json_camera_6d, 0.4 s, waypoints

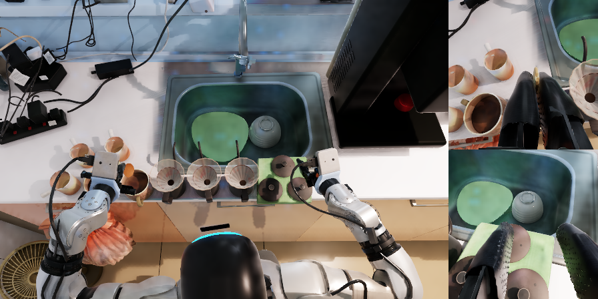R 227 29 761, -21 -55 81, 97 -23 10, 39. L -263 42 708, 0 -49 87, 98 17 10, 2. Camera 862, -3 -44 -90
{"right": {"position": [0.227, 0.029, 0.761], "rotation": [-0.134, -0.801, -0.583, 0.967, -0.233, 0.098], "gripper": 0.039}, "left": {"position": [-0.263, 0.042, 0.708], "rotation": [0.193, -0.856, -0.479, 0.981, 0.167, 0.097], "gripper": 0.002}}

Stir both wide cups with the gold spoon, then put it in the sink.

{"right": {"position": [0.227, 0.029, 0.761], "rotation": [-0.133, -0.802, -0.582, 0.967, -0.233, 0.100], "gripper": 0.039}, "left": {"position": [-0.235, -0.018, 0.758], "rotation": [0.004, -0.907, -0.421, 0.999, -0.013, 0.037], "gripper": 0.000}}
